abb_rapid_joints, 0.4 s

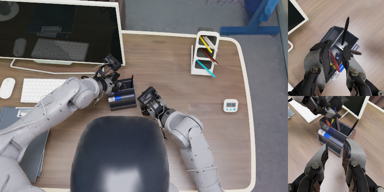R joints -80 -73 72 -122 -63 -18 51, 433 -25 259, 63 68 -37, 73 -68 0, 24. L joints 30 -49 -27 -96 25 7 -44, 526 75 207, 51 -50 -70, -65 -75 6, 15. Camera 52 -50 1263, 36 1 -93, 3 -100 0
T_ROB_R: MoveAbsJ [-80.5,-73.0,72.0,-122.5,-63.0,-18.0,51.0], vmax, fine, tool0;
T_ROB_R: g_MoveTo 24.4;
T_ROB_L: MoveAbsJ [30.3,-49.4,-26.6,-96.2,24.8,6.5,-44.0], vmax, fine, tool0;
T_ROB_L: g_MoveTo 15.4;

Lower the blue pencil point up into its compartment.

T_ROB_R: g_MoveTo 24.7;
T_ROB_L: MoveAbsJ [27.9,-47.7,-28.4,-99.5,22.5,7.8,-47.9], vmax, fine, tool0;
T_ROB_L: g_MoveTo 16.4;
